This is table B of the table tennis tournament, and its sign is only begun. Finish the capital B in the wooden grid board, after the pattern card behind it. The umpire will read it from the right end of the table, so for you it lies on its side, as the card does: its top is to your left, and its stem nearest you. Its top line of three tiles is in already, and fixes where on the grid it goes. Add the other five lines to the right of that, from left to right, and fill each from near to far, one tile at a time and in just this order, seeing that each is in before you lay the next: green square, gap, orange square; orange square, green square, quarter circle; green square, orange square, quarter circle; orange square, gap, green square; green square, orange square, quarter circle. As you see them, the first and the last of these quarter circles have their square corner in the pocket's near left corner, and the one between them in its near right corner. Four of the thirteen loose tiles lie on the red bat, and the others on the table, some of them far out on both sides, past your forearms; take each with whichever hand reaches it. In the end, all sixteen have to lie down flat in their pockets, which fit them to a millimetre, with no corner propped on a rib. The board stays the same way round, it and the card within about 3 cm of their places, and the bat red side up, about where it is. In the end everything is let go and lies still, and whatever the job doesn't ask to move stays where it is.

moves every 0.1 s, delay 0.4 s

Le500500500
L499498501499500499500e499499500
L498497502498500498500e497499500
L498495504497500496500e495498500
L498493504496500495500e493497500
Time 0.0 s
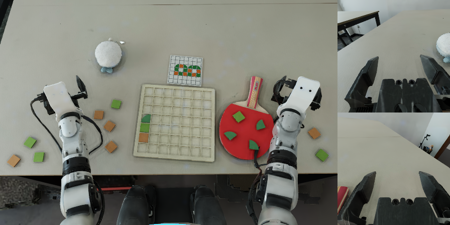C568 R595656338547517587588485455084e557632260 L423658340462514592593503538084e452638256

L502492505494502494500e492497500
L507491506493504494500e492496500
L513493504491506493500e491496500
L521493503490508493500e490495500
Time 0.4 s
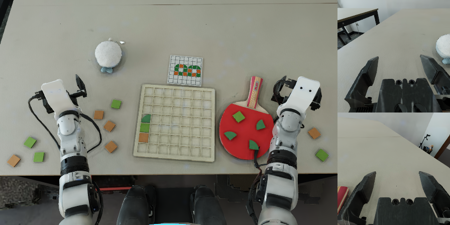C568 R595656338547517587588485455084e557632260 L423658340463517591593501537084e451638256

L529493501489511493500e490494500
L535497497487513494500e490494500
L540500492485516496500e490494500
L543502487484518498500e490494500
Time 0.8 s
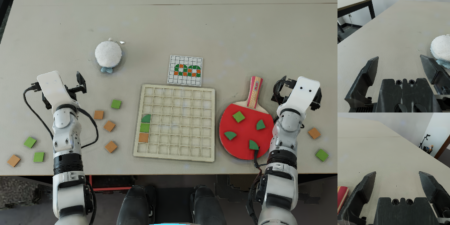C568 R595656338547517587588485455084e557632260 L426655342469528591594497533084e448637256

L544504481483519500500e490494500
L543507476483519501500e491494500
L540508473483519503500e492494500
L535509471484518504500e493494500
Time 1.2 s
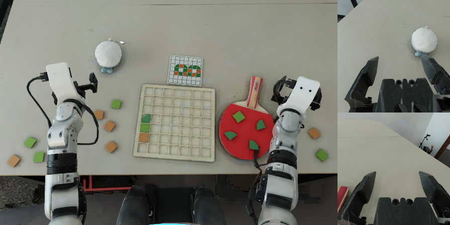C568 R595656338547517587588485455084e557632260 L438654341486543589598495518084e445635255

L528508471486516505500e494495500
L522506474489514504500e494496499
L515504480492510504500e496497500
L507502487494506502500e497497500
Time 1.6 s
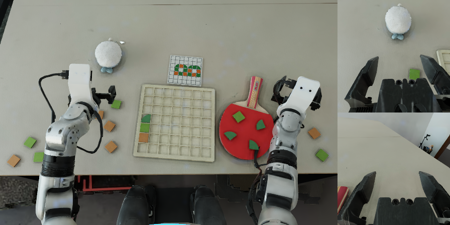C568 R595656338547517587588485455084e557632260 L453657332505561579600497495084e442633255

L501500494497502501500e499498500
L498497499
L497496501
L497496502
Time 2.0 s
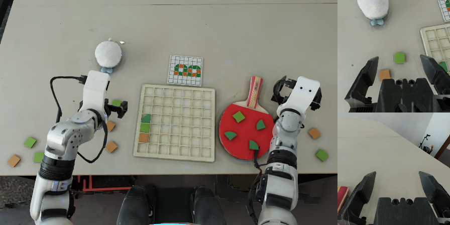C568 R595656338547517587588485455084e557632260 L461660324515571569598500479084e440632255

L497496502
L497496502
L497496502
L496496502
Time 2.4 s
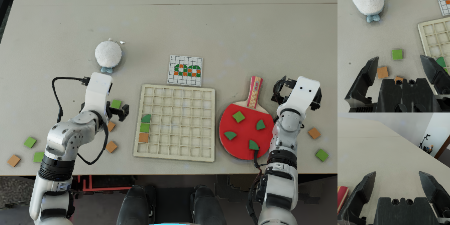C568 R595656338547517587588485455084e557632260 L462660322515573567597501477084e440632255

L497496502
L497496503
L496496503
L496496502
L496497502
L496497503
L496500503501498499460
L496503504501498500460
L495507505501498500469
L494512505501497500489
L494514505501497500500
L494514506501497500500
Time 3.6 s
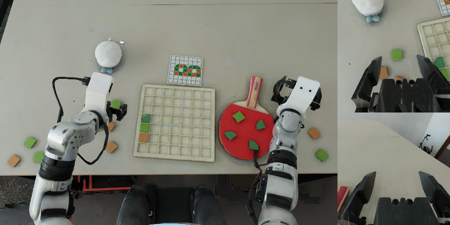C568 R595656338547517587588485455084e557632260 L462660323516573567597501476061e440632255

L494513505
L494513503
L494510502
L494508503
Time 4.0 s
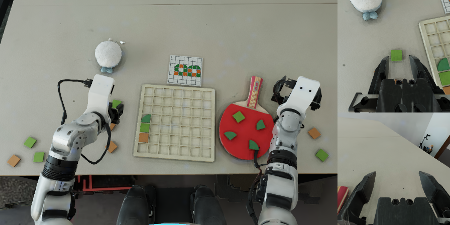C568 R595656338547517587588485455084e557632260 L462664323516572567597500477041e441633254

L494505503
L494504502
L494504500499498501471
L494504499499498501471
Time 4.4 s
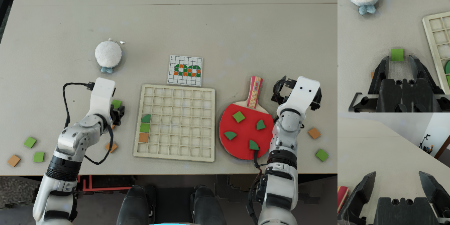C568 R595656338547517587588485455084e557632260 L462668324516572567597500477041e441634253

L496504498498498501482
L495504499499498501489
L495504498498498501489
L495504498498499501489
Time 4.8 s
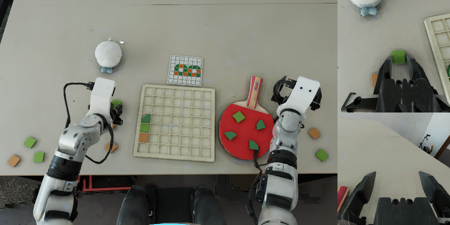C568 R595656338547517587588485455084e557632260 L462669325515571569598500478027e441634253

L498495495498503501490
L502486492497508500490
L510481485495519500490
L519478483495528499490
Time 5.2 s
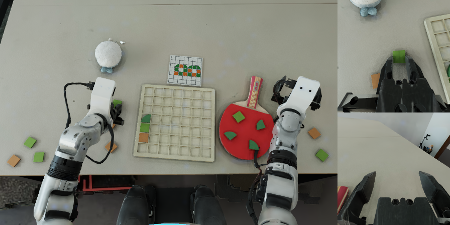C568 R595656338547517587588485455084e557632260 L462669325515571569598500478024e441634254

L524484477494536500490
L527489474493539500490
L526494473494540501490
L525496474495540502490
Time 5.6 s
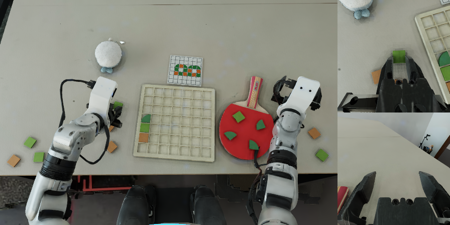C568 R595656338547517587588485455084e557632260 L464665321524574563593500463024e438630254

L523500475495540504490
L521501476496540505490
L519503478497538506490
L518503479497536505490
